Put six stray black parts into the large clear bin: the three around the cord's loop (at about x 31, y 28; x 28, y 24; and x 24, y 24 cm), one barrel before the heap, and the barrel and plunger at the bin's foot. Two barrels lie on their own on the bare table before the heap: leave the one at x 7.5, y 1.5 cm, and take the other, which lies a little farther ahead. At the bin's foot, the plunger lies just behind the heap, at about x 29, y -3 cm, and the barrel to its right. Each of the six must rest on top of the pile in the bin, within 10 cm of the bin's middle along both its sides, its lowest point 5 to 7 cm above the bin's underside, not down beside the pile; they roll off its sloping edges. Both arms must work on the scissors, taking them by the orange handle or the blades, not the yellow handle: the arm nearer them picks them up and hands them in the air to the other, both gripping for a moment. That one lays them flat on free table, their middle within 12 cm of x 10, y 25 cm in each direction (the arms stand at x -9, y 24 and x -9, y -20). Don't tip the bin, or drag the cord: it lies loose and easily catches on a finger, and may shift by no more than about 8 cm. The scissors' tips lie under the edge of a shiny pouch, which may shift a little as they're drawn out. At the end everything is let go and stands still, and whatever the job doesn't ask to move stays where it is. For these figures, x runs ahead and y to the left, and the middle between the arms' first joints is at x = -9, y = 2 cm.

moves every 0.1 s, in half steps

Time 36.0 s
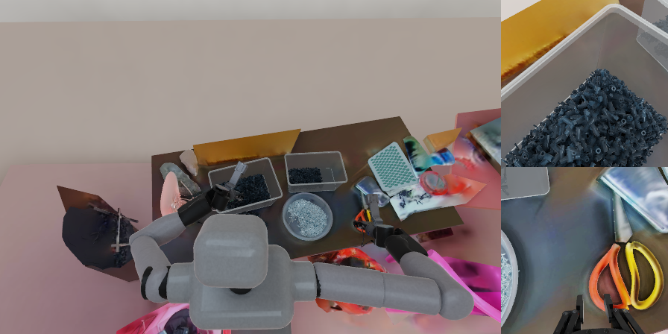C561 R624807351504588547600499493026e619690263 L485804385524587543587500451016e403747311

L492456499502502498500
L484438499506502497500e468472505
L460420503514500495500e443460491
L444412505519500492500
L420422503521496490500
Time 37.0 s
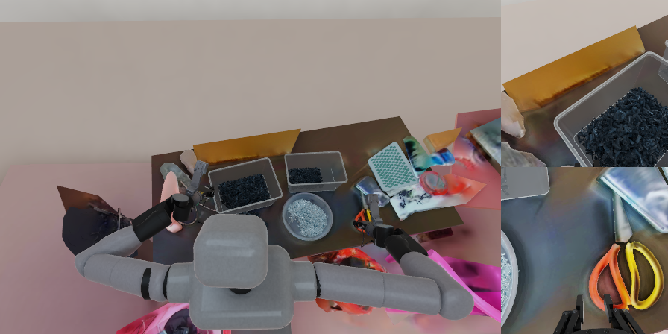C561 R624807351504588547600499493026e619690263 L451780381524573564594499465016e375727289

L405552452487466509500
L416568453485462511500
L437590449481462510500
L445604449475460512500
L460598455477466510500e530564499
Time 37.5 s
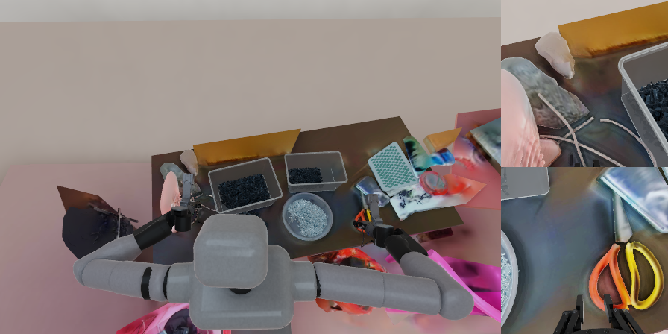C561 R624807351504588547600499493026e619690263 L432799370495583555600507498016e375729284

L471582464483472508500e530558497
L480558474486480505500
L486540481490486503500
L493520491496492502500
L497510494
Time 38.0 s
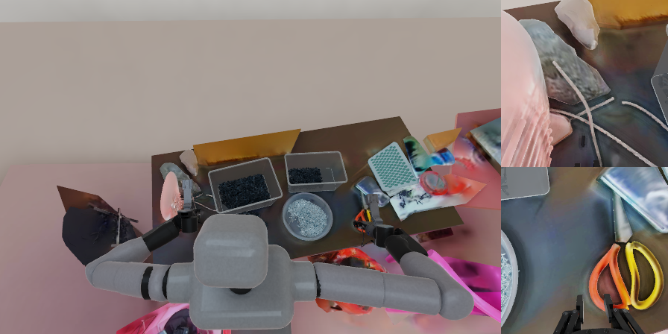C561 R624807351504588547600499493026e619690263 L428809365485587547599511512016e379737284

hold
hold
hold
L498508504496500500500
L497514510494500501500
L492524523490496503500
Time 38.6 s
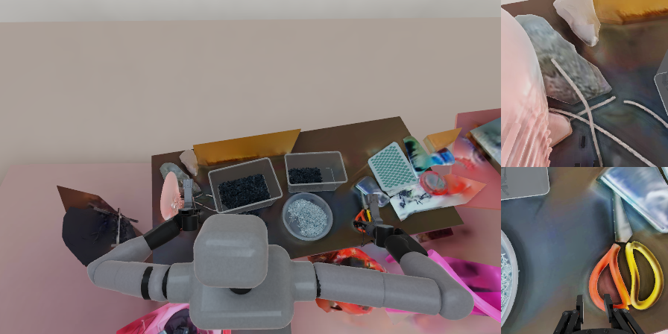C561 R624807351504588547600499493026e619690263 L427812366484588544599512512016e380739286

L489534531486494505500
L489534533488496503500
L491532531492498503500
L494526521
L499520512
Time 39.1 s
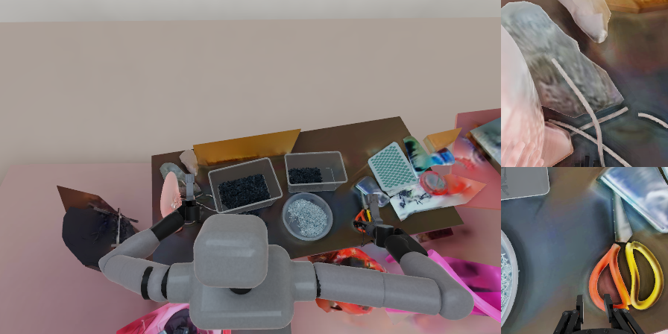C561 R624807351504588547600499493026e619690263 L425820372480591537598516514016e385743291

L501512506
L500506502
L500504502500500500483e497490510
L500506502500500500483e497490510
L498504502500500500492
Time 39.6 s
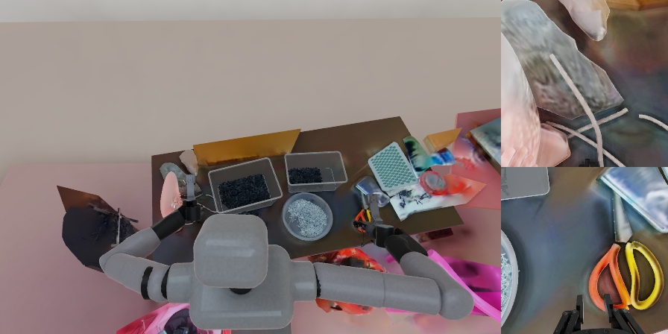C561 R624807351504588547600499493026e619690263 L425821373480591537598516514006e386743293

L498502500500500500495
L498502498500500500495
L498502498500500500495
L500494496
L501488494
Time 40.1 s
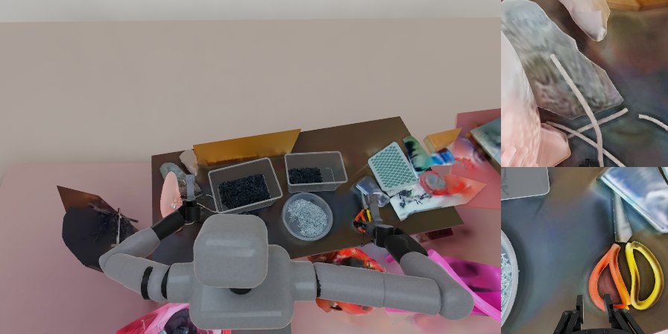C561 R624807351504588547600499493026e619690263 L425821372480591537598516514006e385742292

L510464495506506497495
L518446498512512497495
L531420505522522494495
L541404510527530490495
L546388518529536485495
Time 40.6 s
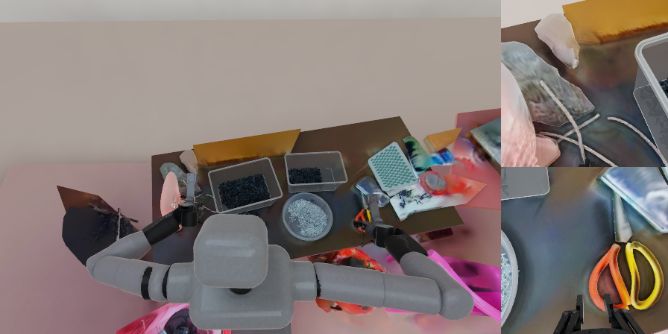C561 R624807351504588547600499493026e619690263 L433804374494585553600508498006e379735289

L546380524529540485495
L555388531525540488495
L563400535521538488495
L584428539513536491495
L596448542509536493495
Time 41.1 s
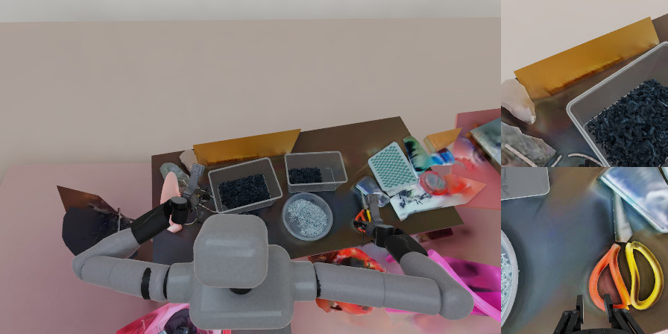C561 R624807351504588547600499493026e619690263 L448783380520575563595501468006e374726287

L612486544504530496495
L610518543496522502495e573574576
L608550537486514505495e589576580
L597564534483508508495
L575574526481504510495
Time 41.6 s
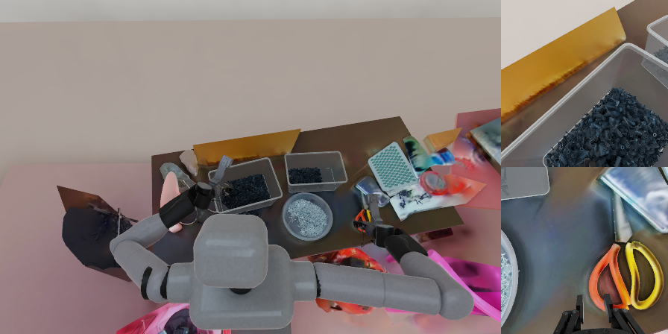C561 R624807351504588547600499493026e619690263 L474789390529579554588501452006e391741305

L560576521483502508495
L535566513487500507495
L523554506489502507495
L510534505492500505495e518494523
L506522503494500503495e508488519
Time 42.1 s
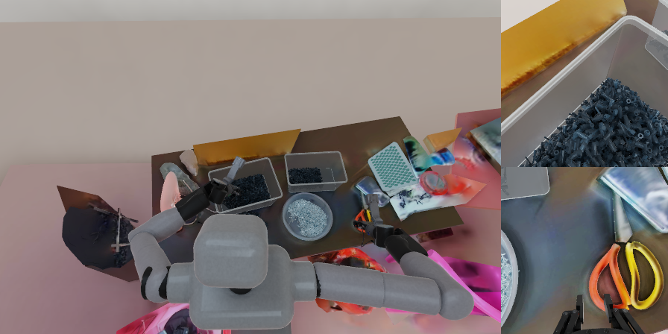C561 R624807351504588547600499493026e619690263 L483805392525586544587500451006e403746314

L500508504
hold
L504498502
hold
hold
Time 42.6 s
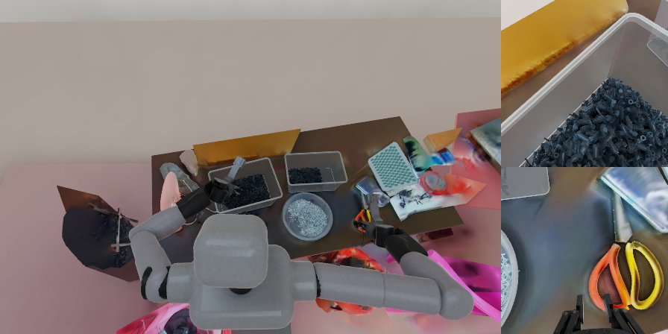C561 R624807351504588547600499493026e619690263 L483806393524587543587500451006e404745315

hold
hold
L500500500500500500514
L500500500500500500512
L500500500500500500509
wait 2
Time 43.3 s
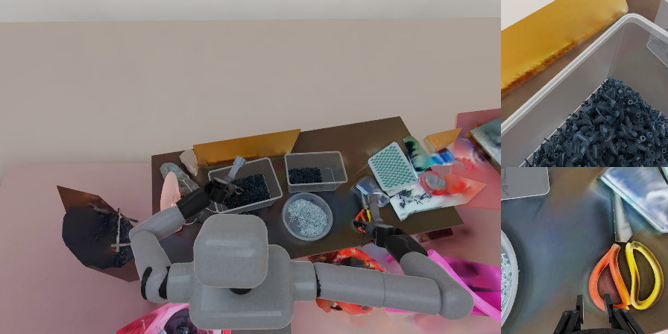C561 R624807351504588547600499493026e619690263 L483806393524587543587500451016e404744315

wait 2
L498488498
L498476498
L492452497502504500500
L488436495504510498500
L477428488508522495500e438442499
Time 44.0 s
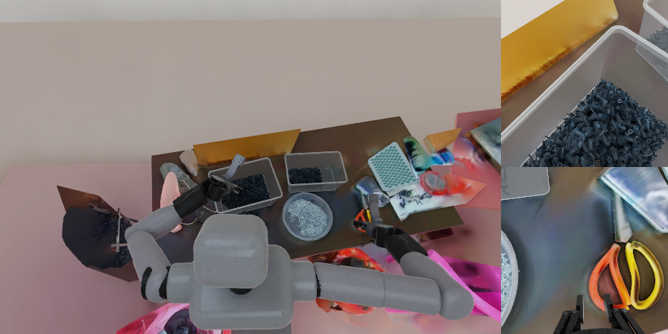C561 R624807351504588547600499493026e619690263 L483798391527587542585499448016e401743315

L470426479507532493500e421422493
L454436474510544495506
L449446468511554493506
L440458461511558493505
L436458455511558493500e431414444
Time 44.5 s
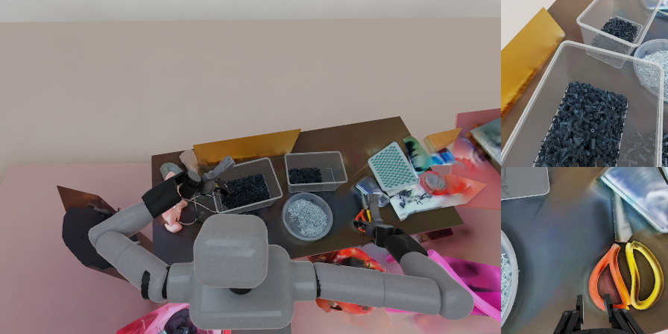C561 R624807351504588547600499493026e619690263 L475783382553579530552498415022e381722307

L421468447508550495500e440428435
L413478443506538497500
L408498438502526504500
L402514432499518508500
L408538436495514516500
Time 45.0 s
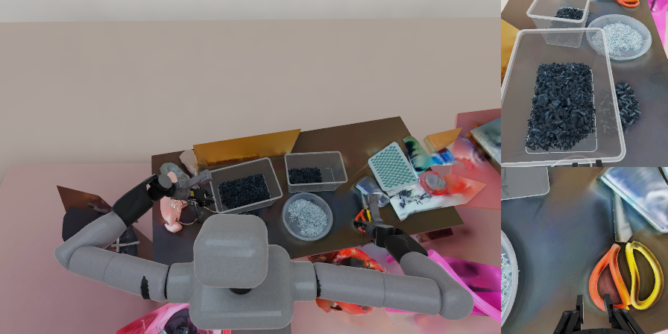C561 R624807351504588547600499493026e619690263 L454781366558580515525501403022e370709292

L413558441496512524500
L429582448495514531500
L438600455491514537500
L453598464491512535500
L463586469493510531500
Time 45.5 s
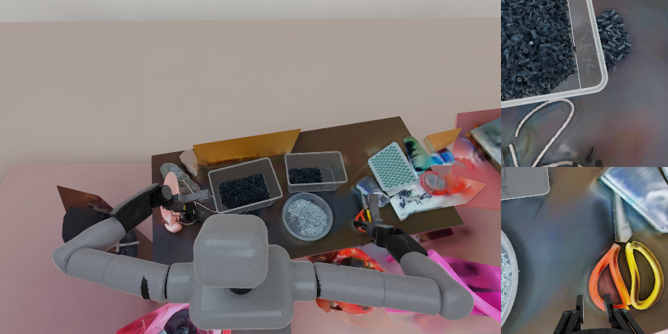C561 R624807351504588547600499493026e619690263 L437802356534594506513502401022e370709290

L474562478494508523500
L484542483495506514500
L493520493499502506500
L498508496e502512498
hold
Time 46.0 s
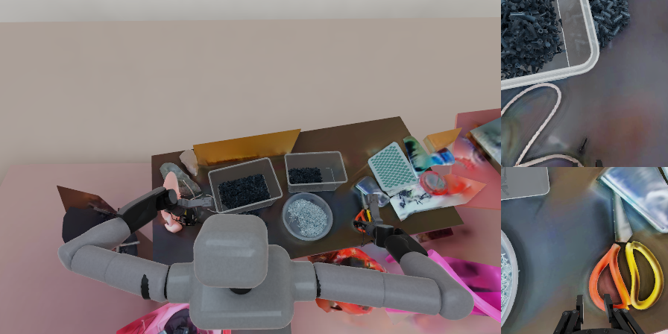C561 R624807351504588547600499493026e619690263 L434810353526597503510500400022e371712293

hold
hold
hold
hold
L502508502500500502500
L506516501499500506500
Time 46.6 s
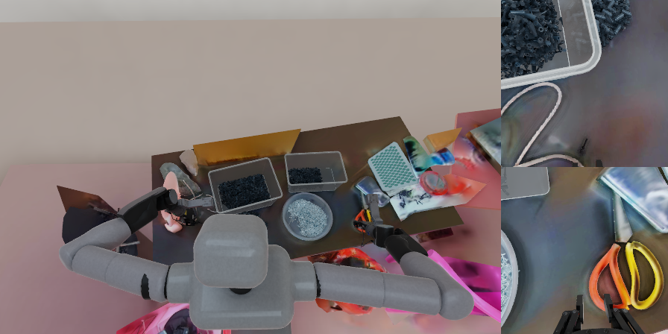C561 R624807351504588547600499493026e619690263 L434810353524597503510500401022e371713293

L512530503499500510500
L518542502499502512500
L516544501497502510500
L514540501499500508500
L508532501
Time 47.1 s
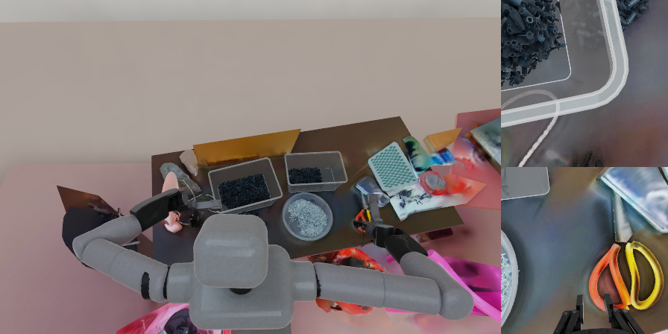C561 R624807351504588547600499493026e619690263 L437819354516599502510500401022e375718300

L506524497
L500514498
L500508500
L500508500500502500487
L500510500500502500487
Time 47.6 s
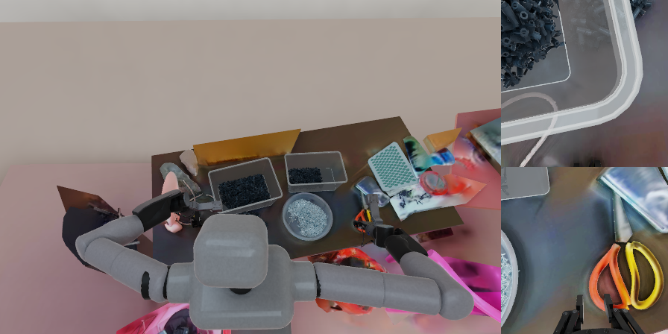C561 R624807351504588547600499493026e619690263 L438822355516599502510501400015e376720301

L502510496498500500482
L501506494498500500488
L499504494
L499502494
L499502494
L500504496
L500504496
L499502494
L499502494
L500502496
L500504496
L499502494
L499502494
L499502494
R500508502 L499496494
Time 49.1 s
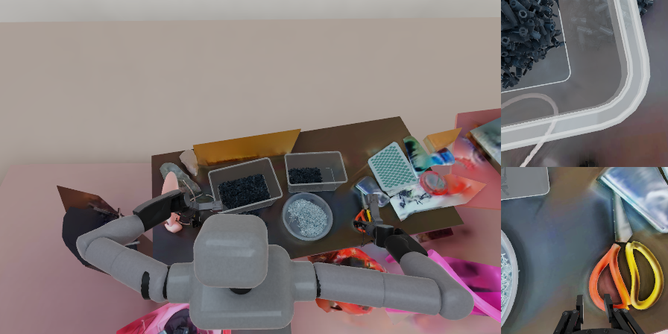C561 R624807351504588547600499493026e619691264 L438823355516599502510500400004e376720301

R503516506498502500500 L497488494
R505534510496504500500 L502466498501498494497
R507546513494504501500 L506446499503496490497
R505548514494502501500 L515418507504494480497
R505542514 L523400510505492469497
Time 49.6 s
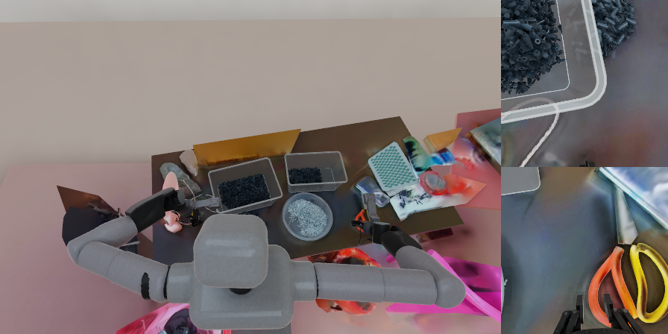C561 R625815354505589545600500490026e620695270 L440813353524597502512499401004e373716297

R503532510 L524384524509488463497
R503526506 L527380530510486459497
R502516502 L534390545511486461497
R500510500 L539402557511486467497
R500504500498502502474 L558428567510486475497
